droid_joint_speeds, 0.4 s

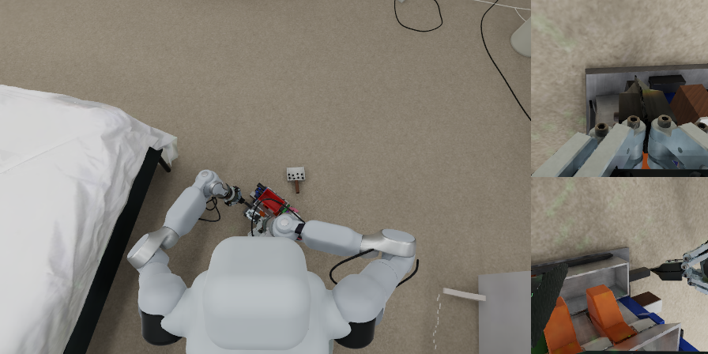R joints -22 53 -55 107 -40 -21 -43, 322 45 156, 25 44 -86, 59 64 50, 100. L joints 31 -65 16 -64 -144 18 -61, 440 92 49, -1 -42 -91, 84 -50 22, 0. Camera 43 -14 1495, 34 0 -94, 1 -100 0

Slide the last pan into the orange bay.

[0.00, 0.00, 0.00, 0.00, 0.00, 0.00, 0.00, 0.00, 0.03, -0.01, 0.01, -0.05, 0.01, -0.04, 0.00, 1.00]
